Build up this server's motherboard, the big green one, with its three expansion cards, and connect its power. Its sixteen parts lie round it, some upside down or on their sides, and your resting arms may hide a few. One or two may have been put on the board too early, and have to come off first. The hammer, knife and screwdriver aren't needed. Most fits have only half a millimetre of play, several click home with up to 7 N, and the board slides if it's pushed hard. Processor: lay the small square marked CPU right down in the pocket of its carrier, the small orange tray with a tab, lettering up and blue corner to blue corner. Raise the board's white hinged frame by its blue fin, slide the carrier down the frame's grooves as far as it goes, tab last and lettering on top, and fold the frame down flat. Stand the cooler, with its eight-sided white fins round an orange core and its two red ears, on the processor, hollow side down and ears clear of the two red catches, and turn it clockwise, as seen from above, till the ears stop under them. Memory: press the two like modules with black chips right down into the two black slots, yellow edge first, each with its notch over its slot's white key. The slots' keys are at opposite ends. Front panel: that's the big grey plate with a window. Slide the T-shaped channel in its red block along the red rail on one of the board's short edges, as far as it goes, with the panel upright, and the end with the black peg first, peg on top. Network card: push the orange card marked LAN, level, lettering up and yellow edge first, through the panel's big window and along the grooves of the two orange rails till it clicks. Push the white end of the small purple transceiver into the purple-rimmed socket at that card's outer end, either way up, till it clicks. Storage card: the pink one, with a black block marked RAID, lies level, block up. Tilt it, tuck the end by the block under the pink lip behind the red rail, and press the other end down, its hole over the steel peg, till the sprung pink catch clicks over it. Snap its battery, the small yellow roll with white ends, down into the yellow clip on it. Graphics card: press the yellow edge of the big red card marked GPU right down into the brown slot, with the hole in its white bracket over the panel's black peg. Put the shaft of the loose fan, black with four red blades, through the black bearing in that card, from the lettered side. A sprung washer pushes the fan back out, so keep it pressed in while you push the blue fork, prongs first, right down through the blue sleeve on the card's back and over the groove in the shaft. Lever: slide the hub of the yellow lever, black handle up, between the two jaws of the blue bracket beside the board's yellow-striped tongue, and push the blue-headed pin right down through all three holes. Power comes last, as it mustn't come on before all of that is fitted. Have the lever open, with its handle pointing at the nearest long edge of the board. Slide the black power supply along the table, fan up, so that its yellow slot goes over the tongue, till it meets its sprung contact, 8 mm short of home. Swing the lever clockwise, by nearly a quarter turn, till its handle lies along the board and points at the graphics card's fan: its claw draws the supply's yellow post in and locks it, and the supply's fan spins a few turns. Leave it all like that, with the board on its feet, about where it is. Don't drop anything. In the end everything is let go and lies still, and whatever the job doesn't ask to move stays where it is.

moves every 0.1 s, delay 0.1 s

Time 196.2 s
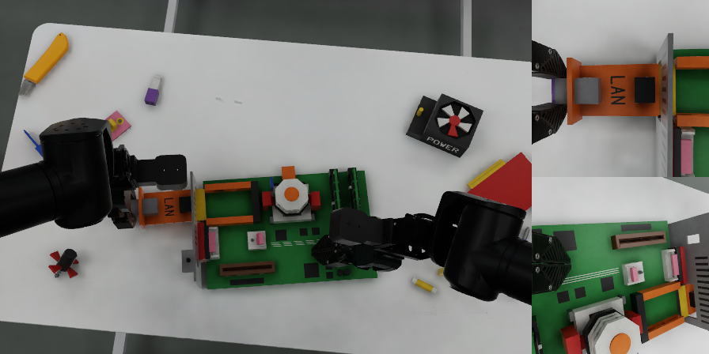C572 R522785306443582506510500599000e608677258 L437785325499600499508499400028e401663277

R509513489498500497500 L510500500
R509513489497500497500 L511499501
R508513489497500497500 L511499502
R509513489498500497500 L515499502
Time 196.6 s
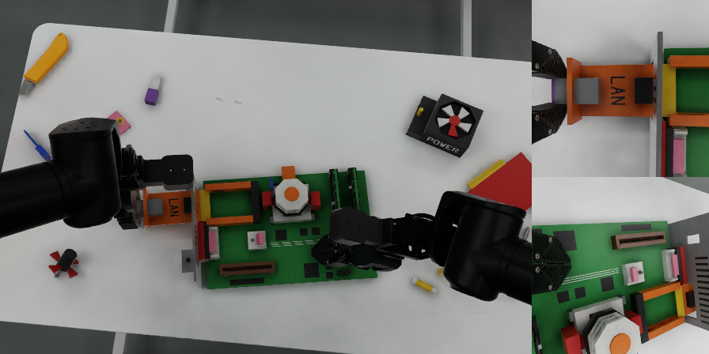C572 R522785306443582505510500599000e608677258 L439785325498600499508499400028e402664279

R509513489498500497500 L515499501
R509513489498500497500 L511500500
R509513489498500497500 L511500501
R508513489497500497500 L511500500
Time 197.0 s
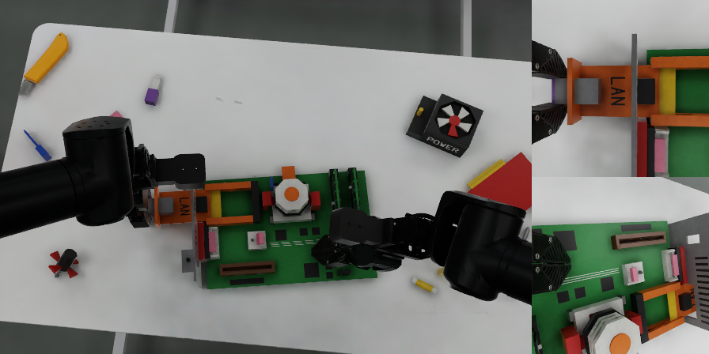C572 R522785306443582505510500600000e608677258 L444785326499600500508500400028e405665280

R508513489497500497500 L510500500
R509513489498500497500 L511500500
R509513489498500497500 L513500501
R509513489498500497500 L511500501
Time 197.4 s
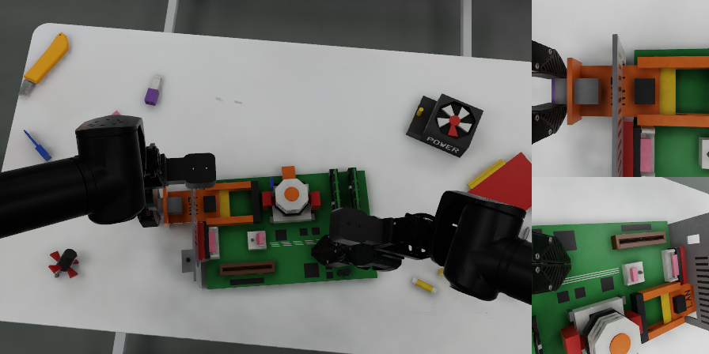C572 R522785306443582505510500600000e608677258 L448785326499600500508500400028e407666281

R508513489498500497500 L510500500
R508513489498500497500 L512500500
R509513489498500497500 L512499501
R509513489498500497500 L511500501
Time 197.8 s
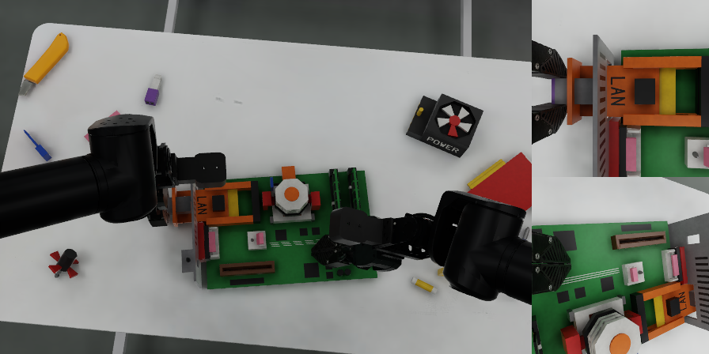C572 R522785306443582505510500600000e608677258 L452785326499600500508500400028e409667283

R508513489497500497500 L511500501
R508513489497500497500 L512499500
R509513489498500497500 L510499500
R509513489498500497500 L511500500
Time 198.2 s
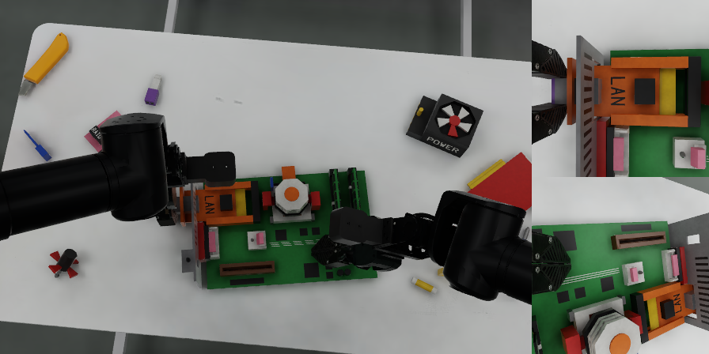C572 R522785306443582505510500600000e608677258 L455785326498600499508499400028e412667284

R509513489498500497500 L513499501
R509513489498500497500 L514499501
R508513489498500497500 L511499500
R508513489497500498500 L511499500500501499490
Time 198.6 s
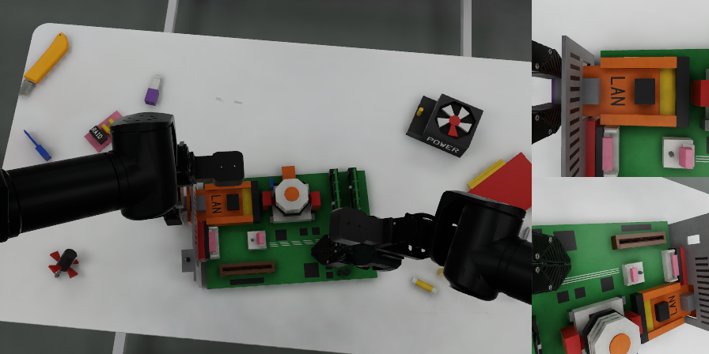C572 R522785306443582505510500600000e608677258 L458785327499600500508500400028e414668285

R509513489497500498500 L510499500
R509513489498501497500 L508499500
R509513489498501497500 L508499500e500504498
R508513489498500497500 L507499500e499504498
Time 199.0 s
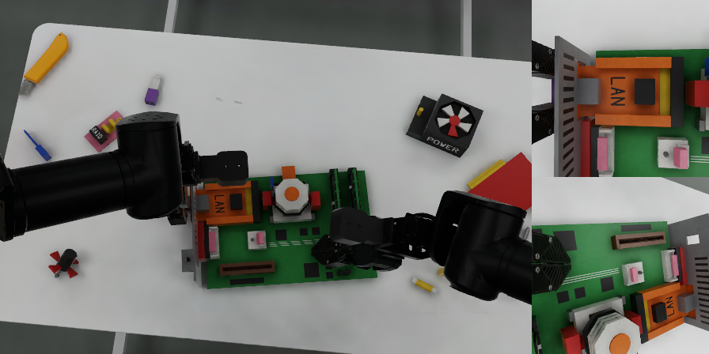C572 R522785306443582505510500600000e608677258 L459785327498600499508500400028e415669285

R508513489497500497500 L508499499
R509513489497500497500 L507498500
R509513489498500497500 L507498500
R509513489498500497500 L507498500
R508513489497500497500 L507498500
R508513489497500497500 L504499500
R509513489498500497500 L501500500500500500490
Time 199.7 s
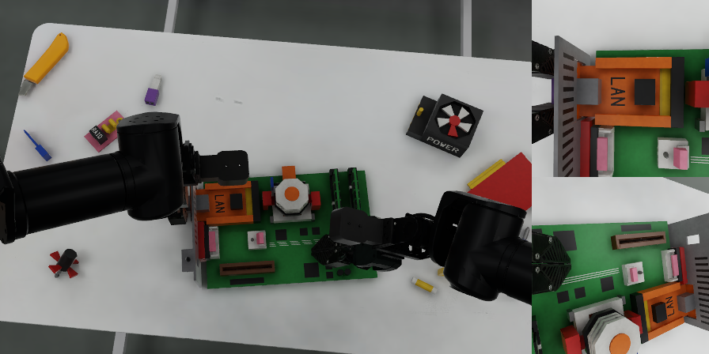C572 R522785306443582505510500599000e608677258 L459785327498600499508500400027e415670285

R509513489498500497500 L500500500
R509513489498500497500 L501500500500500500514
R509513489498500497500 L501500500500500500509
R508513489497500497500 L501500500500500500507
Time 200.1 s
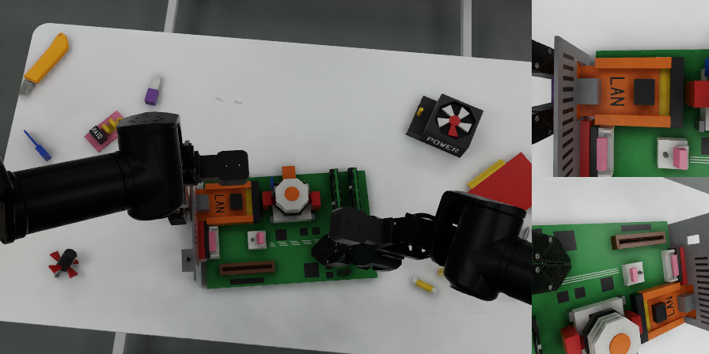C572 R522785306443582505510500600000e608677258 L460785327498600499508500400032e415669285

R508513489497500497500
R509513489498500497500
R509513489498500497500
R509513489498500497500
R509513489498500497500
R508513489498500497500
R508513489498500497500
R509513489498500497500
R509513489497500497500
R508513489497500497500
R509513489498500497500
R509513489498500497500
R509513489498500497500 L500482500
R509513489498500497500 L500465500
R508513489498500497500 L502456506502497498500
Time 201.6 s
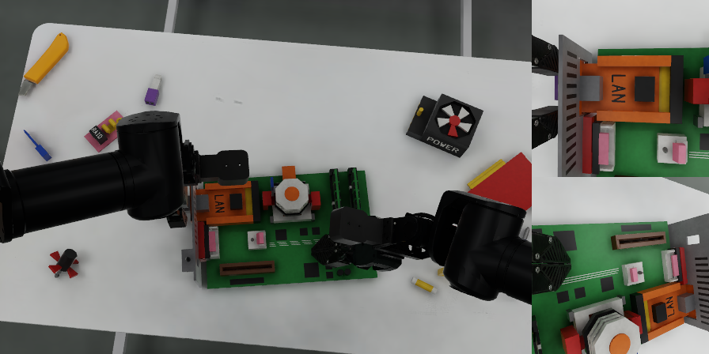C572 R522785306443582505510500600000e608677258 L459781326497600499508499400035e414668285

R508513489498500497500 L502457508504493496500
R509513489498500497500 L500470510506489494500
R509513489498500497500 L499483512507486492500
R508513489498500497500 L496493512506485492500
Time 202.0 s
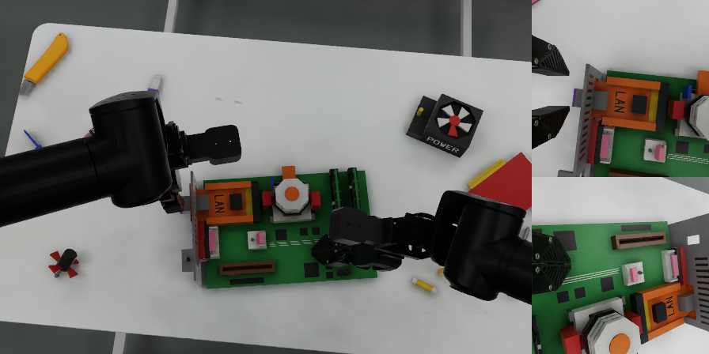C572 R522785306443582505510500600000e608677258 L459767330503600505521504402035e407663282

R508513489497500497500 L495495514506485492500
R509513489497500497500 L494497517506485493500
R509513489498501497500 L492500519506484493500
R509513489498501497500 L492503521506484492500
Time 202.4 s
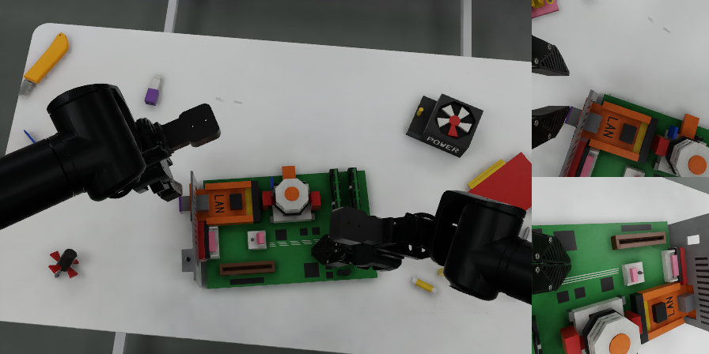C572 R522785306443582505510500600000e608677258 L457766336512598516542510410035e402667277

R508513489498500497500 L490504522506484492500
R509513489497500497500 L488505523506485493500
R509513489497500497500 L488507524506485493500
R509513489497500497500 L488508524506484493500
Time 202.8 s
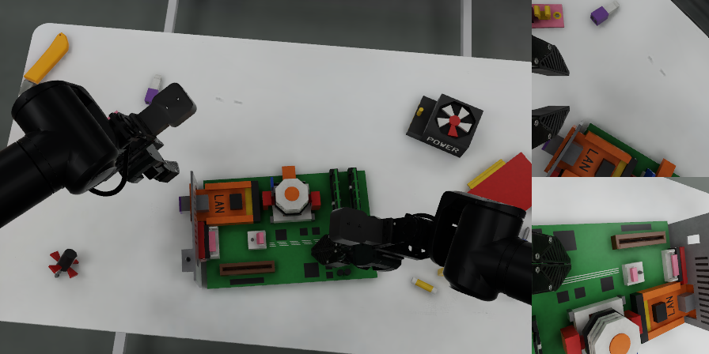C572 R522785306443582506510500599000e608677258 L454767345517594528562511422035e399671272

R509513489498500497500 L487509524506484493500
R509513489498500497500 L488509525506484493500
R509513489497500497500 L488510526506485493500
R509513489497500497500 L490510526506485493500
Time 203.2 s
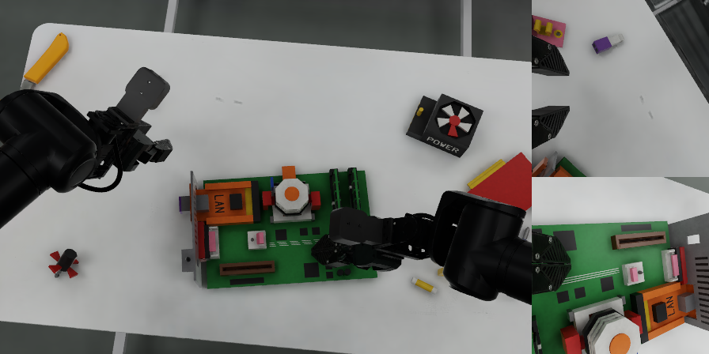C572 R522785306443582506510500599000e608677258 L449771356519589540579511439035e399675269

R509513489498500497500 L488510525506484493500
R509513489498500497500 L489509524506485493500
R509513489498500497500 L489509524506485493500
R509513489498500497500 L490508524506485492500e512519495
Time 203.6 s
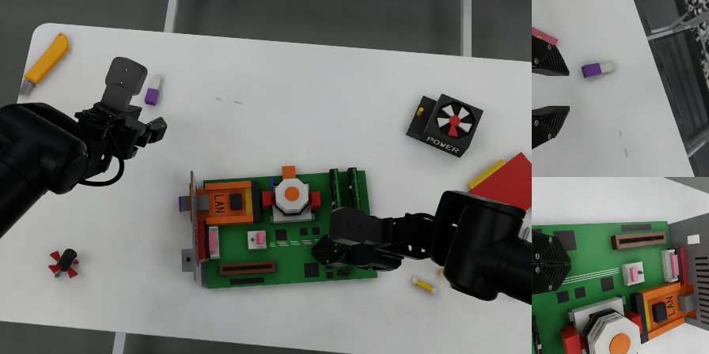C572 R522785306443582505510500599000e608677258 L444774367517583552591507459035e402680267

R509513489497500497500 L491507521505486493500e512518495
R509513489497500498500 L493505513503490496500
R509513489498500497500 L498506510502495498500
R509513489498500497500 L501508510
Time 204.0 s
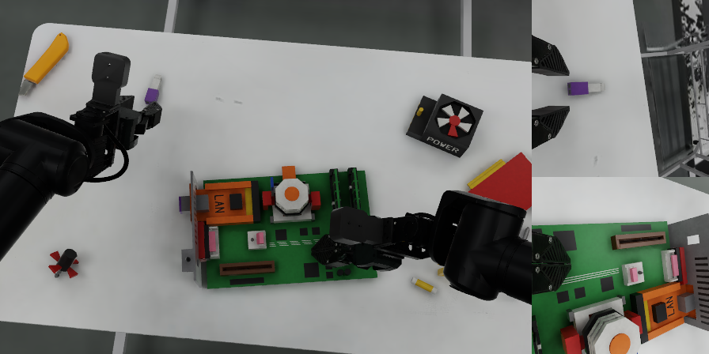C572 R522785306443582505510500600000e608677258 L441777374514579560597502475035e406686266

R508513489498500497500 L502508509
R509513489498500497500 L501506508501499499500
R509513489497500497500 L501504507
R509513489497500497500 L500505506
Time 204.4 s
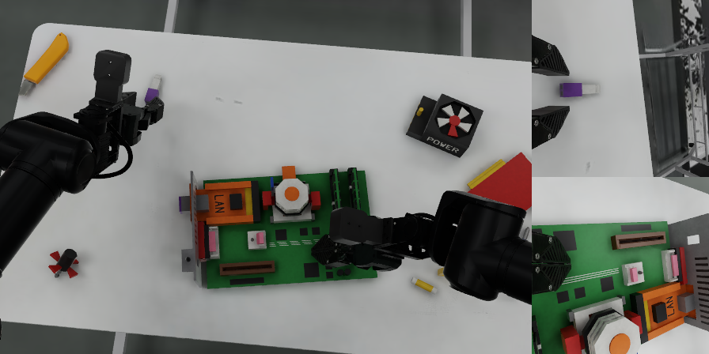C572 R522785306443582505510500600000e608677258 L442780377514578561597500476035e410687268

R509513489498500497500 L501504507
R509513489498500497500 L502504507501499500500
R509513489498500497500 L501503505
R509513489498500497500 L501501502
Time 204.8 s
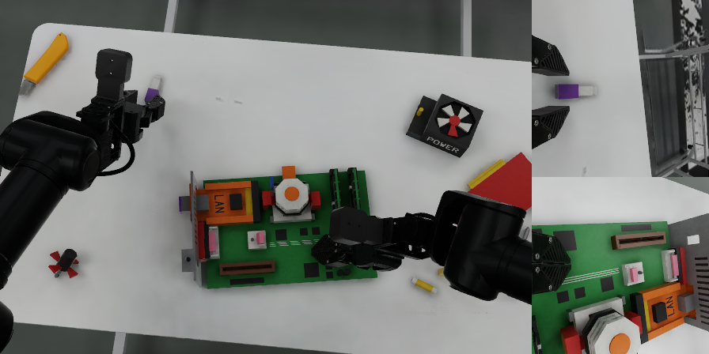C572 R522785306443582505510500600000e608677258 L442782379514578561597500477035e412688270

R509513489498500497500
R509513489497500497500 L501499502
R509513489497500497500 L501499502
R509513489498500497500 L501499501
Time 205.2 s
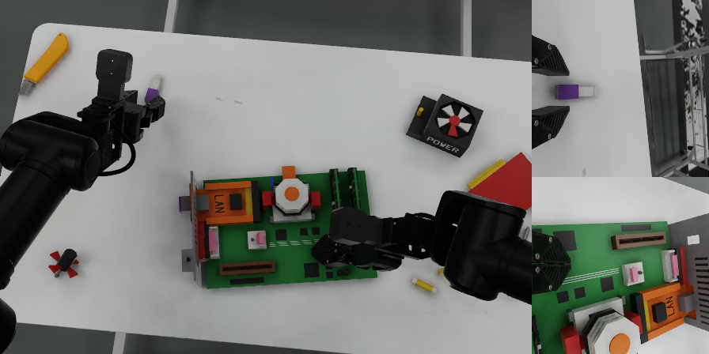C572 R522785306443582505510500600000e608677258 L442782379514578562598500478035e413689270

R509513489498500497500
R509513489498500497500
R509513489498500497500
R509513489498500497500
R509513489497500497500 L502507506
R509513489497500497500 L504515512500498500500
R509513489498501497500 L503515511
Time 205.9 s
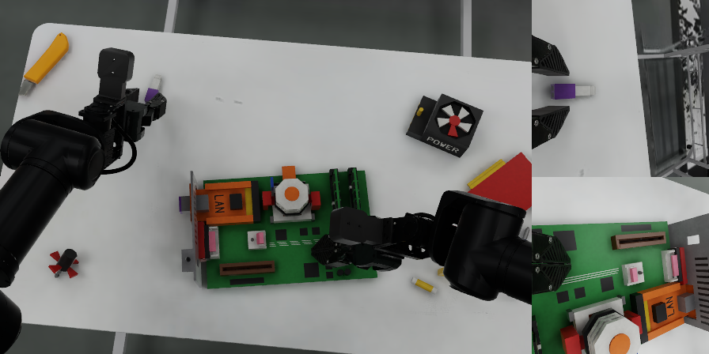C572 R522785306443582505510500600000e608677258 L443784381514577562597500478035e415689271

R509513489498501497500 L501510507
R508513489498500497500 L497504504
R509513489497500497500 L498502501
R509513489497500497500 L499500500500500500473
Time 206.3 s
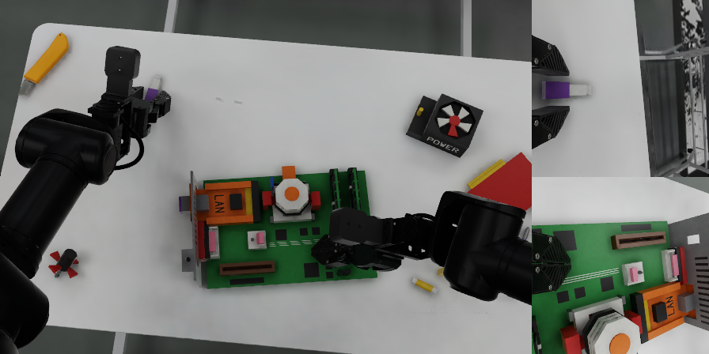C572 R522785306443582506510500599000e608677258 L443787383513577562598500479035e422690274

R509513489497500497500 L499500500500500500473
R509513489498500497500 L499500500500500500480
R509513489498500497500 L499500500499500500490
R509513489497500497500 L500500500500500500490
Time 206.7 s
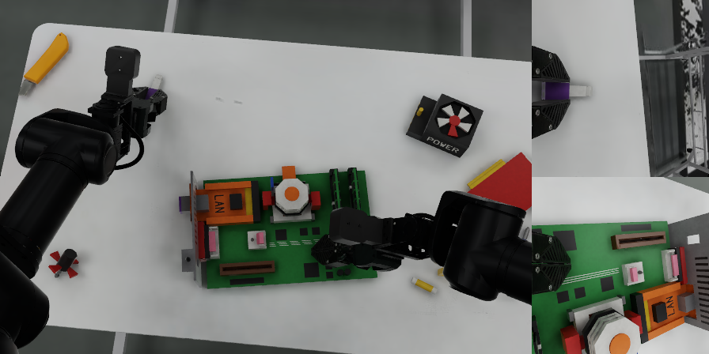C572 R522785306443582506510500599000e608677258 L443787384513577562598500479020e422690274

R509513489497500497500 L499500500500500500490
R509513489498500497500 L500490499
R509513489498500497500 L500478500
R509513489497500497500 L501465502
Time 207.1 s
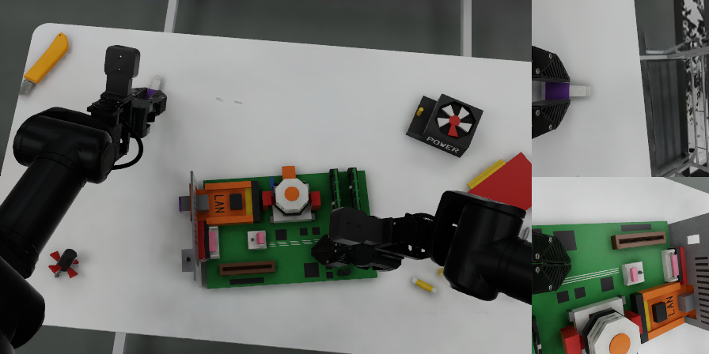C572 R522785306443582506510500599000e608677258 L443785383513578561598501479020e420689274

R509513489497500497500 L502459502
R509513489498500497500 L502473503
R509513489498500497500 L501489503
R509513489498500497500 L501498501
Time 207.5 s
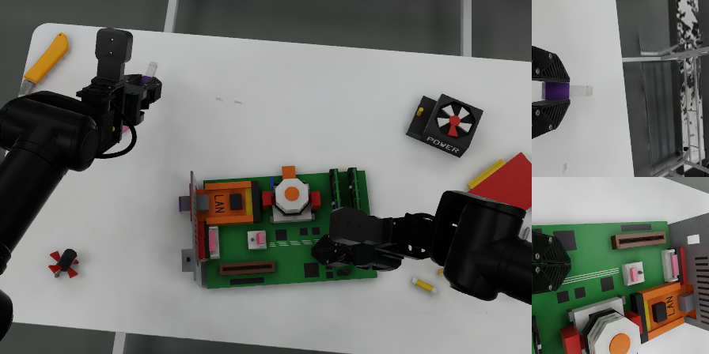C572 R522785306443582505510500599000e608677258 L443774384513578562598501479020e412685272

R509513489498500497500
R509513489497500497500
R509513489497500497500
R509513489498500497500
R509513489498500497500
R509513489498500497500 L501499488500507499490
R509513489498500497500 L501498476501514499490
R509513489497500497500 L495501467501517501490
R509513489497500497500 L498502464500518500490
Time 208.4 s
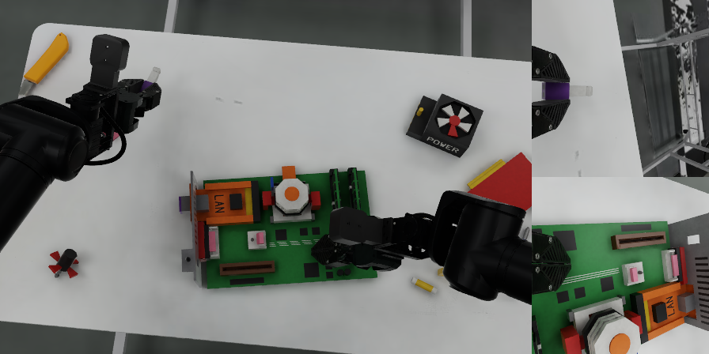C572 R522785306443582505510500600000e608677258 L444772378522577560594499466020e406684268

R509513489498500497500 L499499464500518499490
R509513489498500497500 L497498464501517500490
R509513489498500497500 L497498463501517500490
R509513489498500497500 L499499462500518500490
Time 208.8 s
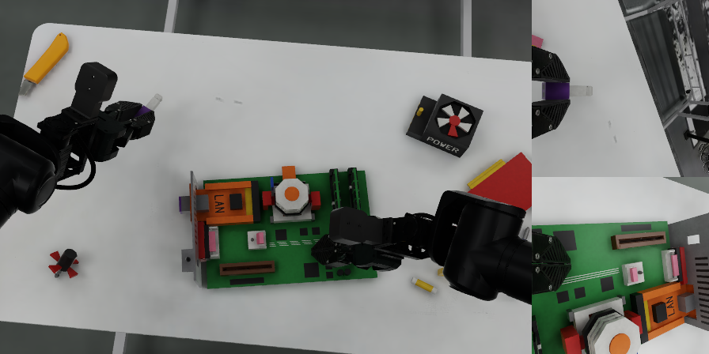C572 R522785306443582505510500600000e608677258 L444770365538575554583499444020e395679261

R509513489497500497500 L498499462500518500490
R509513489497500497500 L498498463500517499490
R509513489498500497500 L498500463500517499490
R509513489498500497500 L498501465501517500490
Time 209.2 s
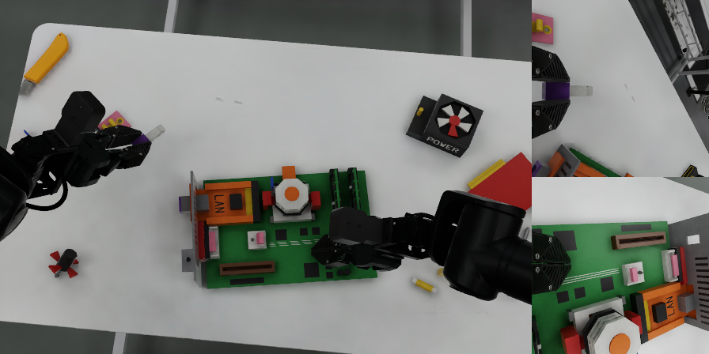C572 R522785306443582505510500600000e608677258 L444768350552574543565498424020e388674255

R509513489498500497500 L498502466501517500490
R509513489498500497500 L498503467500517499490
R509513489498500497500 L497505471500517499490
R509513489497500498500 L494507474500517500490
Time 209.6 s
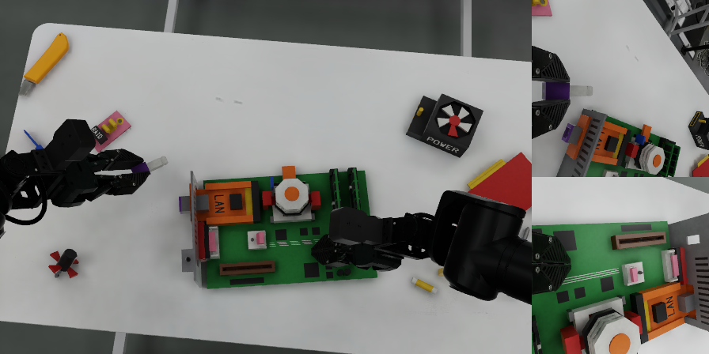C572 R522785306443582505510500600000e608677258 L445768337563572529544499410020e385671251

R509513489497500498500 L495510477500517500490
R509513489498500497500 L496512480500517500490
R509513489498501497500 L499516485501515500490
R509513489498501497500 L499518490501513500490
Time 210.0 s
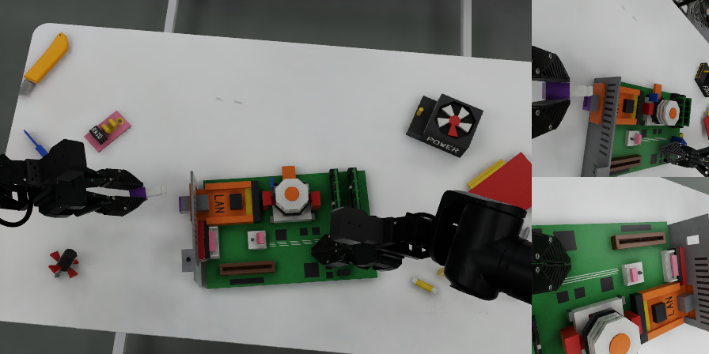C572 R522785306443582505510500600000e608677258 L444771328569571513519499402020e387674252

R509513489498500497500 L499516492500509500490e515519506
R509513489497500497500 L499513498500504500490e512515503
R509513489497500497500 L501511501
R509513489498500497500 L502511500
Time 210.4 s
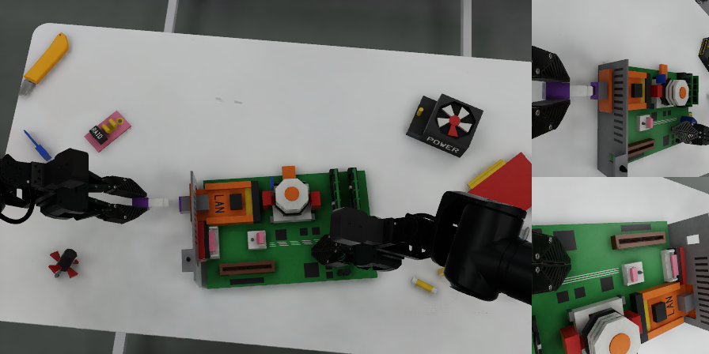C572 R522785306443582506510500599000e608677258 L444776326570571506508500400020e392680254

R509513489498500497500 L501509499
R509513489497500497500 L501509498
R509513489497500497500 L501509498
R509513489498500497500 L501510498
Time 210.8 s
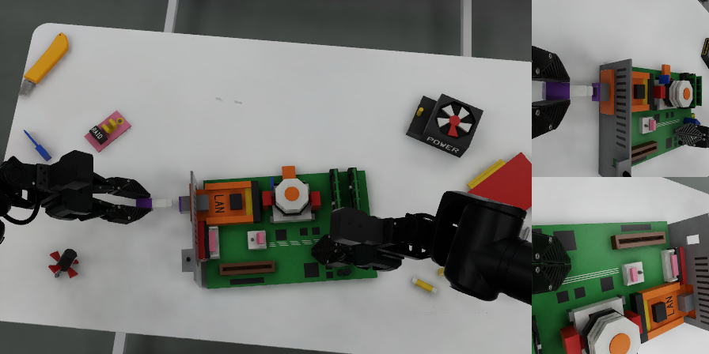C572 R522785306443582506510500599000e608677258 L445779326570571506508500400020e394682255

R509513489498500497500 L500508498
R509513489497500497500 L500505497
R509513489497500497500 L499502498
R509513489498500497500 L499502498
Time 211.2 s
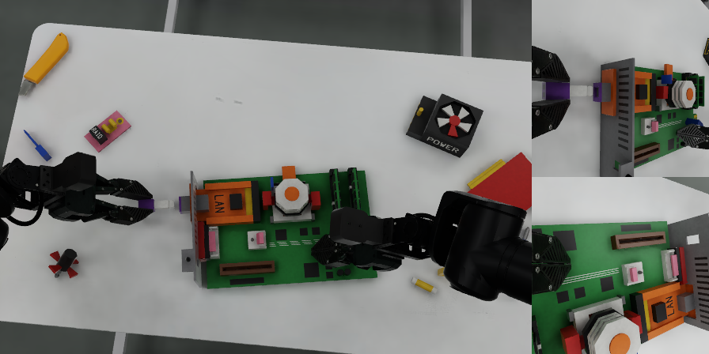C572 R522785306443582505510500600000e608677258 L446781326570571506508500400020e395683256

R509513489498500497500 L499502498
R509513489497500497500 L499502497
R509513489497500497500 L499502498
R509513489498500497500
R509513489498500497500
R509513489498500497500
R509513489498500497500
R509513489497500497500 L501500500
R509513489497500497500 L503500501500501500490
R509513489498500497500 L506500501
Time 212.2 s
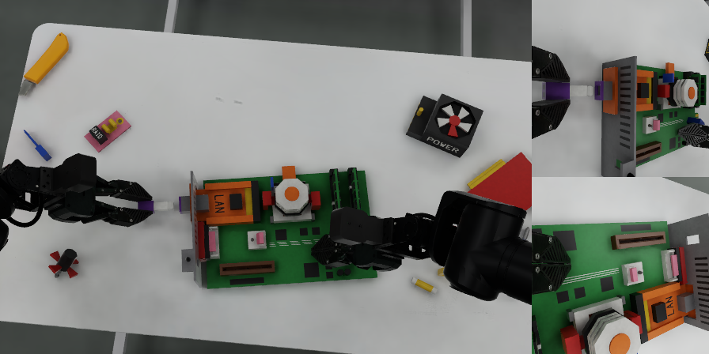C572 R522785306443582505510500600000e608677258 L445781326570571505508500400020e395684256

R509513489498500497500 L507499502
R509513489498500497500 L506499502
R509513489498500497500 L507499502
R509513489497500497500 L508499501
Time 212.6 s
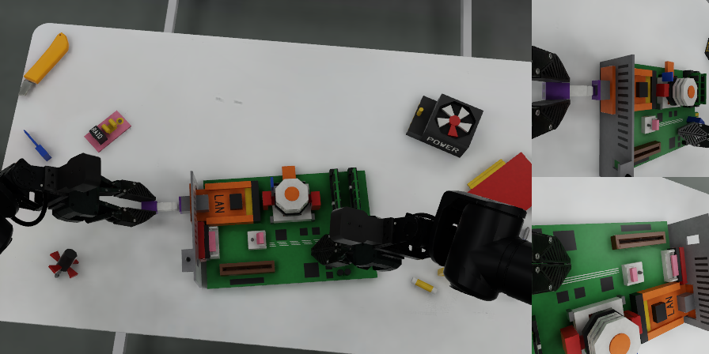C572 R522785306443582505510500600000e608677258 L447782326570571505508499400020e396684256

R509513489497500497500 L509498501
R509513489498500497500 L509498501
R509513489498500497500 L509499501
R509513489498500497500 L508499501
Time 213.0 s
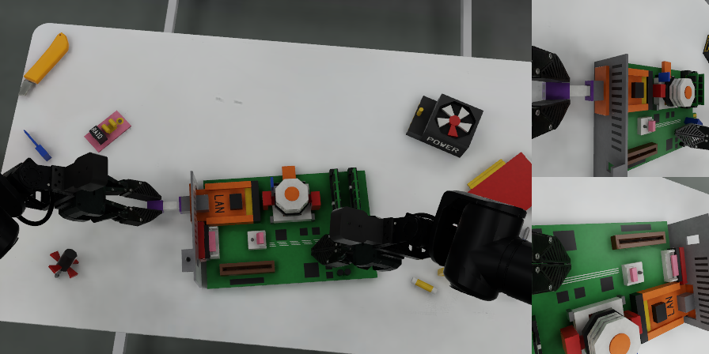C572 R522785306443582505510500600000e608677258 L450782326570571505508500400020e396684256

R509513489498500497500 L508499501
R509513489497500497500 L509499501
R509513489497500497500 L508499501
R509513489498500497500 L508499501
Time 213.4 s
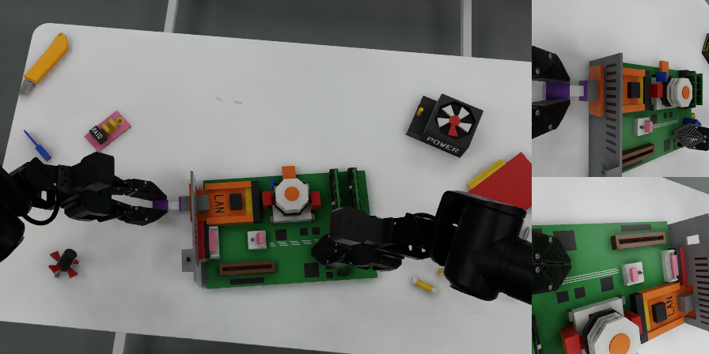C572 R522785306443582505510500600000e608677258 L452782326570571505508500400020e396684257

R509513489498500497500 L509499501
R509513489498500497500 L508499501
R509513489498500497500 L508499501
R509513489497500497500 L508499501
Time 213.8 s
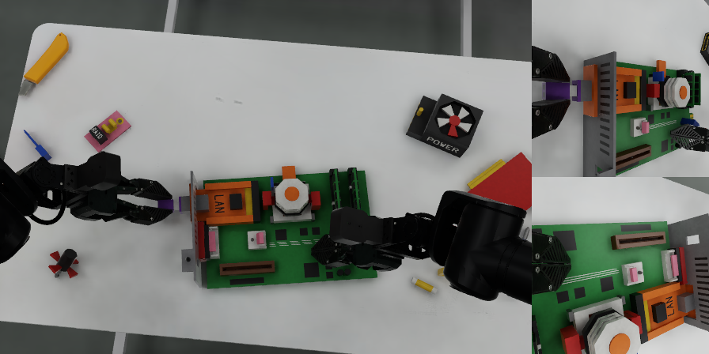C572 R522785306443582505510500600000e608677258 L454782327570571505508500400020e396684257

R509513489497500497500 L509499501
R509513489498500497500 L510499500
R509513489498500497500 L511499500
R509513489498500497500 L511498500500501499490
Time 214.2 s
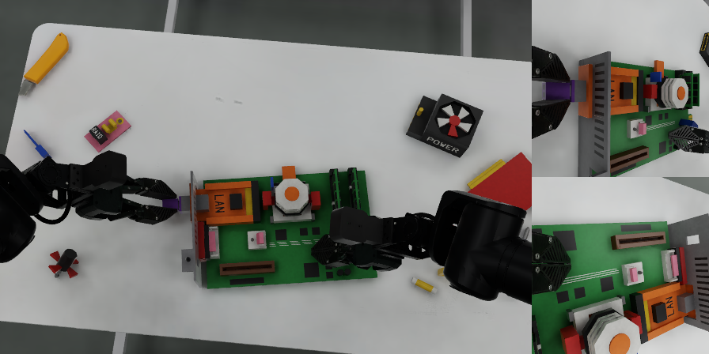C572 R522785306443582505510500600000e608677258 L457782327570571505508500400020e396684257

R509513489498500497500 L508498500
R509513489498500497500 L500500500500500500490
R509513489497500497500
R509513489497500497500
R509513489498501497500
R506505492498500498500 L501500500500500500514
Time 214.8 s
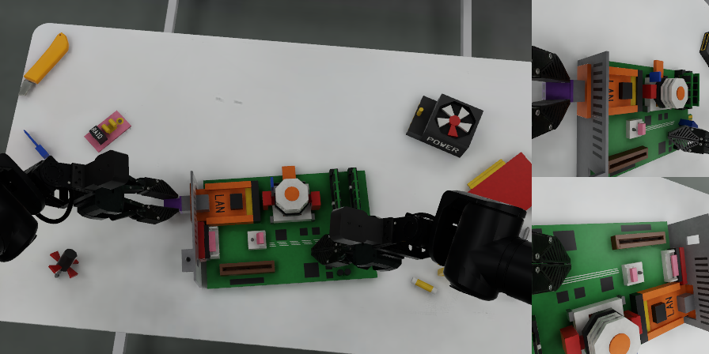C572 R522785306443582505510500600000e608677258 L457782327570572505508500400020e396684257

R503497496499500499500 L501500500500500500509
R505487498 L489487499500500500506
R505476501500500501500 L477475499
R509465502 L465473506500496502500
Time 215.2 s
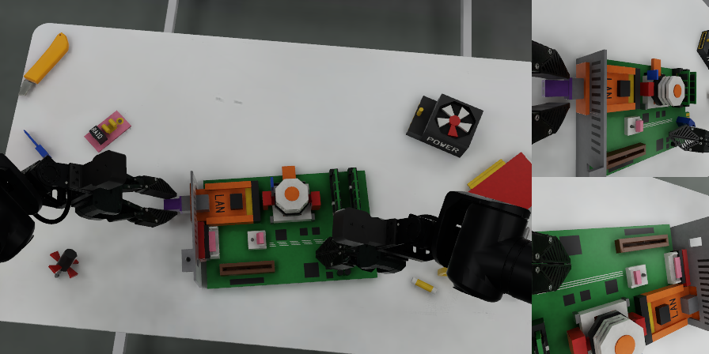C572 R524782305444583505510501599000e610675257 L455779326570571505507499400027e395682256

R515461500 L465475512499493502500
R510474501 L470485520499489504516
R501489501 L473495528499486505516
R498499498 L487498518499491503512
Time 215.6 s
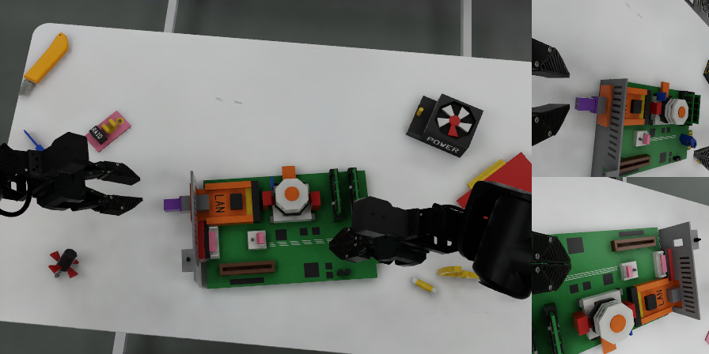C572 R528771306443582506511501599000e616668254 L441772332565575512520498402035e388675254

R499500498 L485498520499491503505
L479499525498487505500
L484498521500490503500
L485498521500490503500
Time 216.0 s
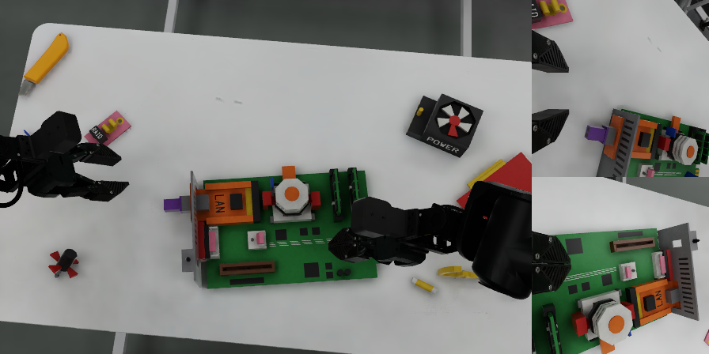C572 R528771306443582505510501599000e616668255 L434772339559579519534497406043e389675255

L479500525498486505500
L484498520499490503500
L485497521500491503500
L478500525498487505500
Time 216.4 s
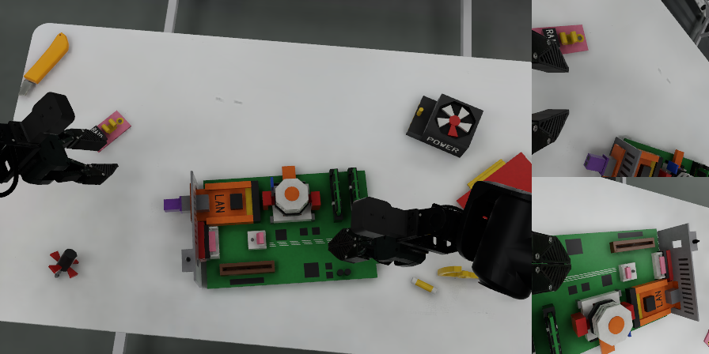C572 R528771306443582505510501599000e616668255 L428773347551582526548498412043e390674257

L485497521499490503500
L487496520500491502500
L484500519499490503500
L484499520499490503500
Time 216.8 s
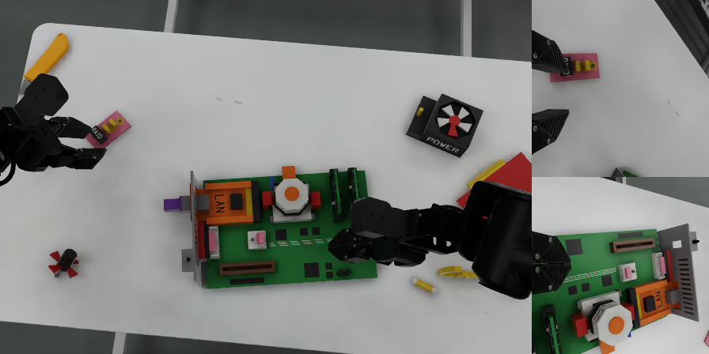C572 R528771306443582505510501599000e616668255 L421774354542585531560499420043e392675260

L491498514500494502500
L498502510500497501500
L501507508
L502509507500498500500
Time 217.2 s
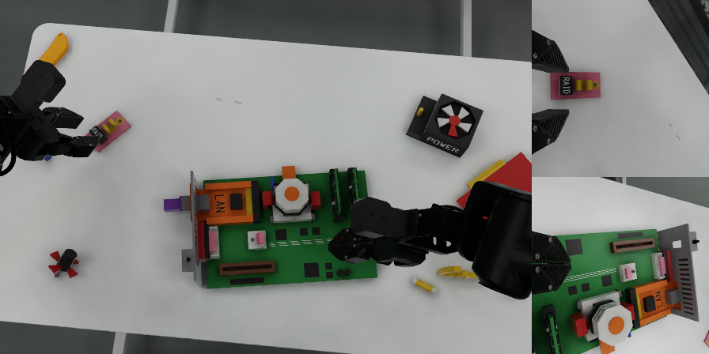C572 R528771306443582505510501599000e616668255 L418774359538586533566500425043e395676263

L500508505
L500506504
L500505504
L501506504500499501500
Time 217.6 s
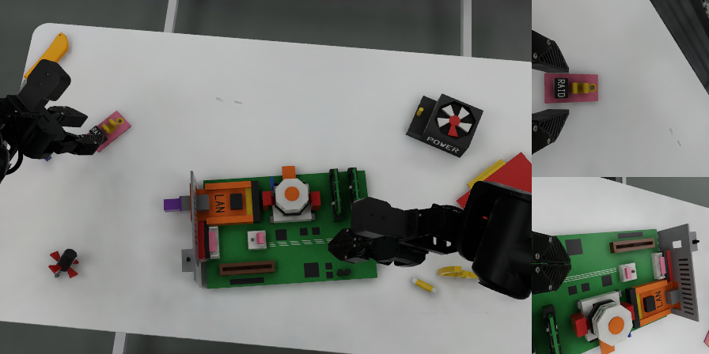C572 R528771306443582505510501599000e616668255 L419778361537586534567500426043e398678266

L501506504
L500504503
L498501502
hold
